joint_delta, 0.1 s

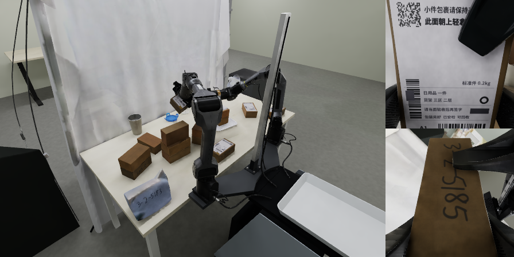R joints 28 98 -52 -43 -52 -102, 350 32 307, 47 88 3, -58 28 76, 54. L joints -29 85 -78 2 46 57, 361 98 311, 58 -29 -76, -81 -13 -57, 84. Camera -414 759 815, 60 -57 -56, -69 -73 0

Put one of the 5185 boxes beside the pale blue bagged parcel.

R500500501500500500534 L500504509509485492485
